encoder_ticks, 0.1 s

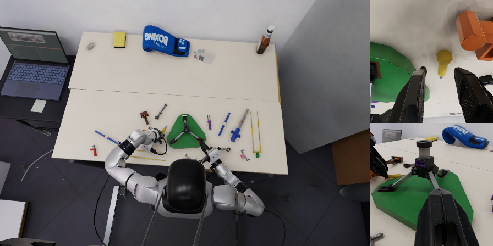R joints 5 -52 38 -24 29 -19 -5, 241 -65 77, 78 63 -4, 63 -78 1, 0. L joints -46 62 -39 -12 92 -64 -19, 291 143 28, 38 -24 -89, 53 85 0, 28. Camera -13 14 1079, 33 1 -94, 6 -100 1
2104,1457,2477,1779,2373,1831,1992,0,1522,2753,1603,1911,3094,1315,1833,28

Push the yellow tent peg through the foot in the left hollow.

2110,1453,2482,1781,2376,1845,1988,0,1524,2726,1582,1947,3139,1334,1849,0
